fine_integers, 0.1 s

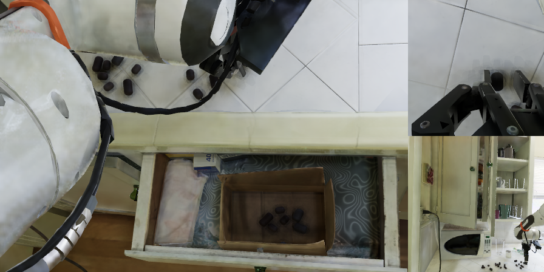R 543 -330 30, -2 0 -100, -54 84 1, 34. Camera 174 -311 711, 38 11 -92, -35 -90 -26
54296,-33028,3033,8814,-29992,-48,3363

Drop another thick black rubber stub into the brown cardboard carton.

54909,-32989,2042,8938,-30010,-42,3314
